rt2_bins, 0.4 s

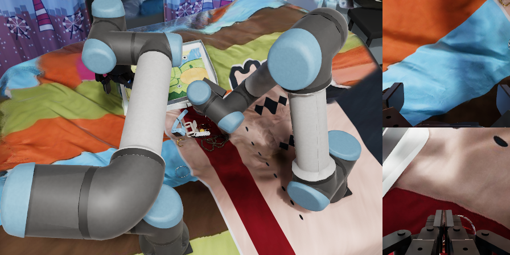R 411 -27 57, 42 -31 -85, -80 -58 -19, 2. L 335 284 325, 1 1 -100, -64 -77 -2, 85. Camera -489 377 1104, 61 -23 -76, -35 -94 0

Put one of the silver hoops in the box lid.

0 184 160 166 124 128 122 255 128 128 128 128 128 128 0
